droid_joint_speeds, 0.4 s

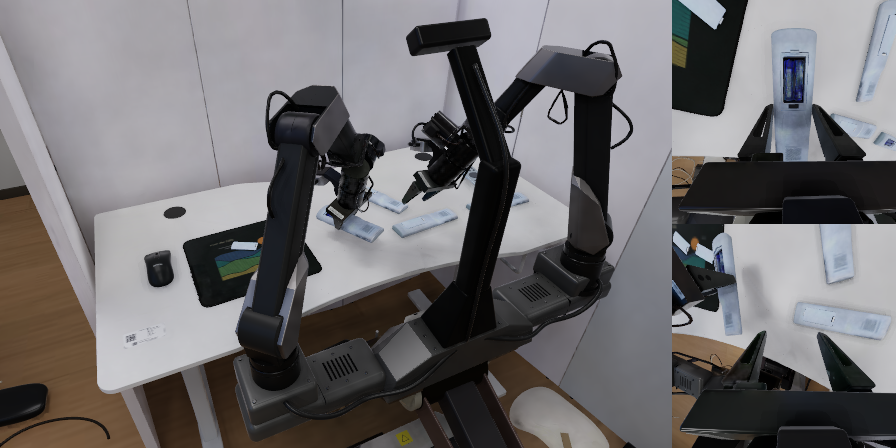R joints 42 100 -46 -2 -6 27, 280 -103 122, 42 33 -85, 25 -94 -25, 67. L joints -47 121 -73 16 18 -69, 325 57 79, 40 -8 -91, 41 -88 26, 49. Camera -472 418 694, 75 -31 -59, -39 -92 0

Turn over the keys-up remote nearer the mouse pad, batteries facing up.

[0.24, 0.04, 0.15, -0.05, -0.45, -0.19, 0.27, -0.20, 0.30, -0.20, 0.35, 0.43, -0.09, 0.61]
